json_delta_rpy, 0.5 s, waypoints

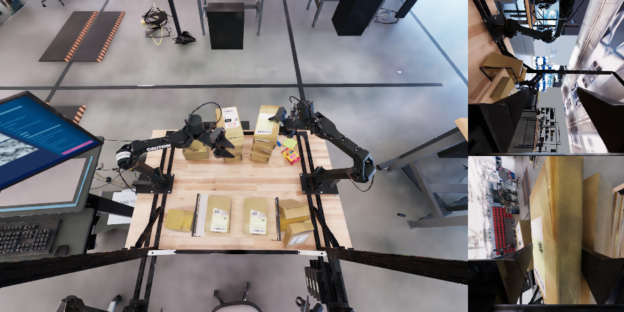R 232 -185 318, 42 72 -55, -15 -54 -83, 65. L 33 23 388, -50 -87 -2, 1 -3 100, 79. Camera -302 8 1051, 43 1 -90, 0 -100 -1

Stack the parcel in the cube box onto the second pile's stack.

{"right": {"position": {"x": -14.7, "y": -49.6, "z": 5.7}, "rotation": {"roll": -2.0, "pitch": 0.5, "yaw": 0.0}}, "left": {"position": {"x": -0.2, "y": 0.0, "z": 0.0}, "rotation": {"roll": -0.1, "pitch": -0.1, "yaw": -0.1}, "grip": 1.00}}
